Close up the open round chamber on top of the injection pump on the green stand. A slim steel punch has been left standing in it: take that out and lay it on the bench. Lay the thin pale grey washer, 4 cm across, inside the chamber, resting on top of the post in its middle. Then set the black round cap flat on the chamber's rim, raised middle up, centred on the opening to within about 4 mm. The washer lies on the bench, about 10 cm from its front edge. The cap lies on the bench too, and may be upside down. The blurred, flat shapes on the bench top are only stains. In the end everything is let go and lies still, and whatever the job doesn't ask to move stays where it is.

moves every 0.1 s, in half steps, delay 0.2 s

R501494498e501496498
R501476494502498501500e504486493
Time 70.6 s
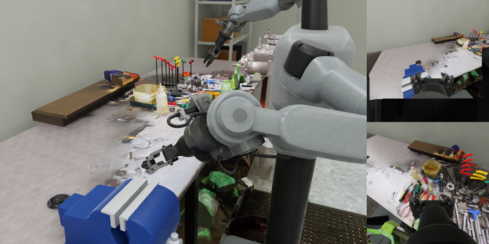C525 R533601664448585496493500600090e636510603 L481599409446559560574498568089e607566351

R500450487504494500500e508472484
R503422481507492499500e514456474
R512400477511492501500e523444460
R527384476512492502500e534436448
R545370472513494500500e545432436
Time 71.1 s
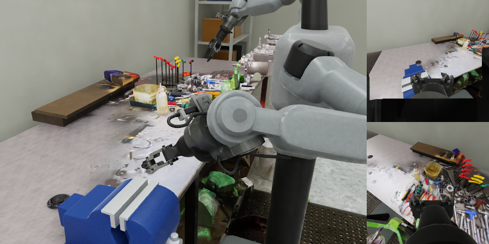C525 R535591661448585497489497599090e638504599 L481599409446559560574498568089e607566351

R562360472515498501500e560432421
R585358468514502503500e574438408
R609364465514506503500e586448394
R627372461513510505500e596462383
R643386453510514507500e604482372
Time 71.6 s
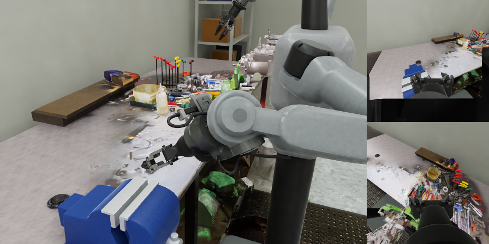C525 R550560653447585504486487598090e652490581 L481599409446559560574498568089e607566351

R655404447505516512500e607502367
R661424441503518515500e607524362
R659446435500522518500e604544360
R652470427495522522500e595564365
R638490424494518524500e585578371
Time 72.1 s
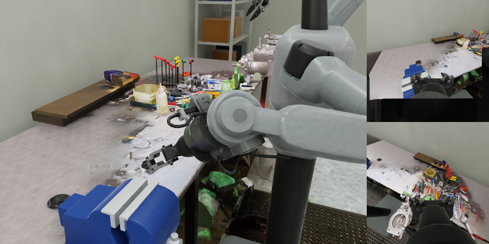C525 R590536638441579515502483598090e679491547 L481599409446559560574498568089e607566351

R620508423493518526500e570588381
R599518426490516527500e556592391
R581526430489512528500e543590407
R561528440490510527500e531582421
R543526448491508520500e519570438
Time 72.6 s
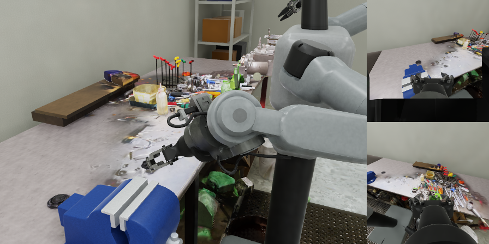C525 R616537621429568518517492598090e694507522 L481599409446559560574498568089e607566351

R528520460494504515500e512552456
R515512476497502510500e505532473
R506506489e502514488
R500502496
hold
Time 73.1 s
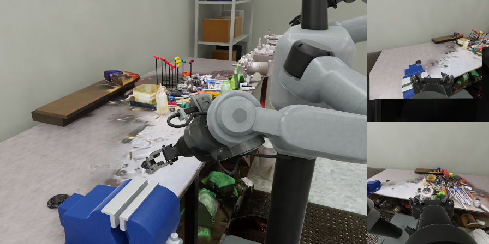C525 R625542611421558519523500597090e699521510 L481599409446559560574498568089e607566351

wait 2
R471508503501492514482
R444516507503484529482
R429524510504482536470
R427522509504482536479e521574550
R428522507503482533470e514566550
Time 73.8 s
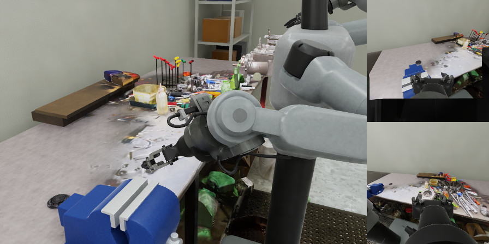C525 R616545612411544513515501599067e702530514 L481599409446559560574498568089e607566351

R431524506503484529480
R446518503502490517481
R462512500499496506490
R481504501500498500464
R491500500500498500468
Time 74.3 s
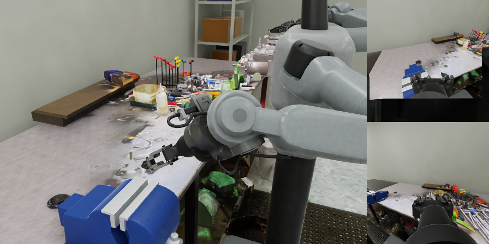C525 R603549614404527505505500600033e705543523 L481599409446559560574498568089e607566351

R497500501500500500481
R499500502500500500494
R499500502502500501494
R501500503502500501494
R495468504
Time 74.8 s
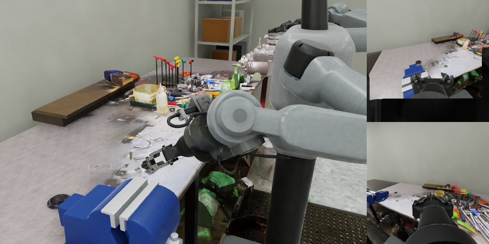C525 R601550613404526504504500600007e705543524 L481599409446559560574498568089e607566351

R491436504
R491412484501500498494
R490406463500500496494
R492402446503500495494e489436458
R493402437504500493494e485430447
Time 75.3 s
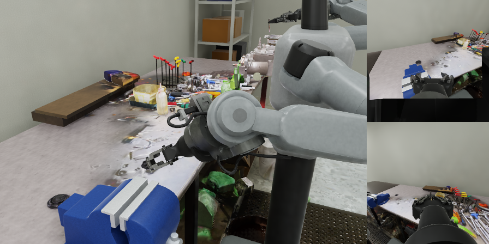C525 R599536611404526504504501600007e704538525 L481599409446559560574498568089e607566351

R497446462501502494494
R499486488
hold
hold
hold
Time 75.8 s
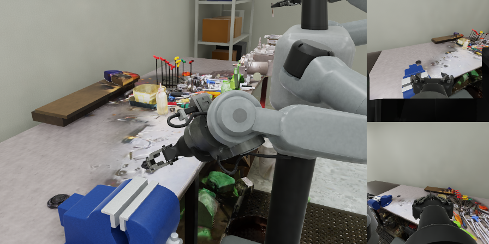C525 R598522602404529504505500600007e702527518 L481599409446559560574498568089e607566351

R500502500501500498494e500498500
R496504503503500495494e496488503
R491506504507500488494e494474506
R487510507509500480494e491460509
R482512508511500472494e484446512
R477516513512500468494e480434516
R473518517515498463494e474424520
R470520518518496458494e464416524
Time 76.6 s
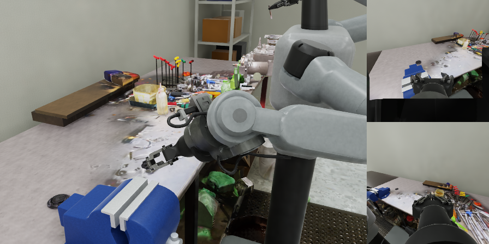C525 R595524604410544507504493600007e699519519 L481599409446559560574498568089e607566351

R465522520520494454494e455410528
R459524521521494452494e446406533
R454526523523490449494e436402536
R449530523524486447494e423402543
R440534523525482445494e413404549
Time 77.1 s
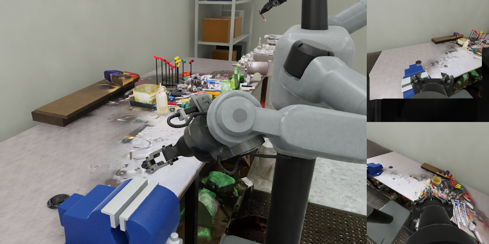C525 R587530609434573514494476597007e689498526 L481599409446559560574498568089e607566351

R432538521525480445494e401408554
R423542518525476445494e389416559
R416550514525470445494e379426562
R407558509523466449494e369436566
R400570501520464450494e363450570
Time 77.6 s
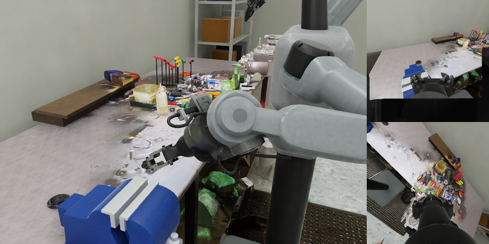C525 R572539615471592526463464586006e665476538 L481599409446559560574498568089e607566351

R393580493518460453494e355464572
R387592483514456457494e352480573
R386604471510456460494e351496572
R388616459508454464494e351512572
R391628444503452468494e356528571
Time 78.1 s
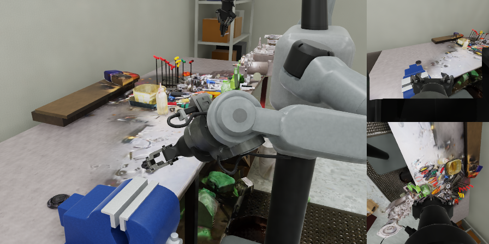C525 R546557614499592539424474560006e631467554 L481599409446559560574498568089e607566351

R398636432499454472494e361544569
R406640421495454475494e368558566
R416642410492456480494e377568561
R426642400488460484494e387578555
R439636393484462487494e398586552
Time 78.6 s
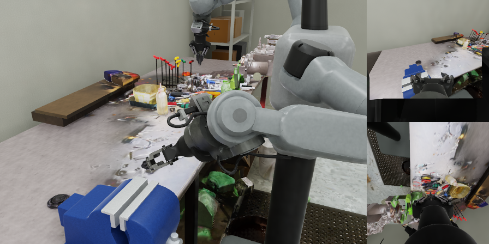C525 R517592597504590543402496518006e594477572 L481599409446559560574498568089e607566351

R450630390483466489494e408592546
R460622388481470492494e419596541
R468612390480472494494e430598538
R477600395481476497494e442596533
R481588399481482497494e450592526
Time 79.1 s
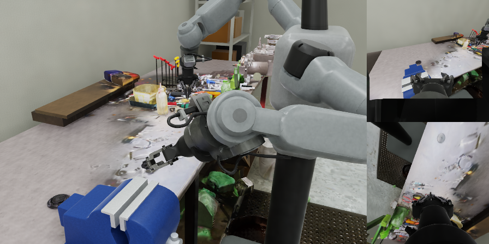C525 R505621572501595532401504490006e573496582 L481599409446559560574498568089e607566351

R486576407481484497494e459586521
R490564417482488500494e470578518
R495554429484492500494e478568516
R497544442488494501494e483558511
R497532455490494502494e487548507
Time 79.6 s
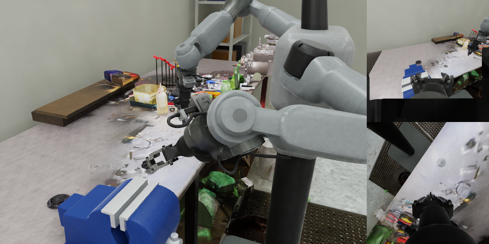C525 R501640549498598517404503473006e563517587 L481599409446559560574498568089e607566351

R495522466493496501494e493534505
R496512482e495520504
R498504495e499508502
hold
hold
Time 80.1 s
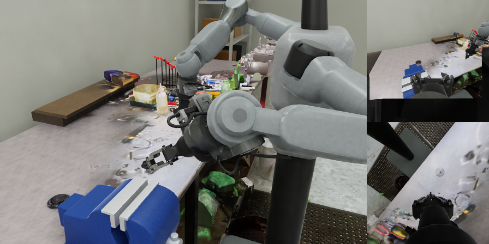C525 R501647540497599511405500470006e560527589 L481599409446559560574498568089e607566351

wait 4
R497522501
R497546501
R503546499
R504532500
R500514500498500499518
R500506500498500499518
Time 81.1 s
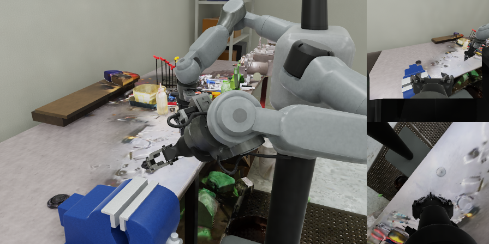C525 R501653540497599511405500470006e558530589 L481599409446559560574498568089e607566351

R500502500500500500514e497492496
Re497490496
hold
hold
hold
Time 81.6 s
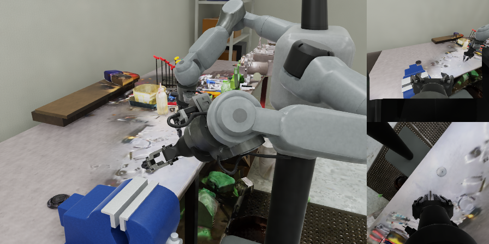C525 R501654540497599511405501470023e557530588 L481599409446559560574498568089e607566351

R496482473496500500509
R492464446494502499509
R487470430494502499518
R486488429492500498513
R490498438492500498508
R495502463e481492476
